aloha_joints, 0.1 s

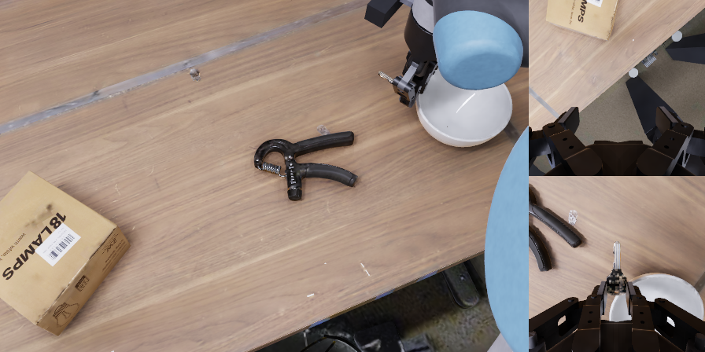R joints -208 -76 114 -127 -90 -57, 514 -375 109, 0 -1 -100, 48 -88 0, 22. L joints -204 -116 117 -89 -91 17, 323 251 305, -4 0 -100, -66 -75 2, 85. Camera 149 15 802, 41 -18 -89, -40 -92 0
[-3.564, -2.027, 2.044, -1.552, -1.580, 0.299, 1.00, -3.634, -1.332, 1.985, -2.223, -1.575, -0.992, 0.26]

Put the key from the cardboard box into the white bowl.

[-3.564, -2.027, 2.044, -1.552, -1.580, 0.299, 1.00, -3.786, -1.338, 2.017, -2.251, -1.577, -1.145, 0.00]
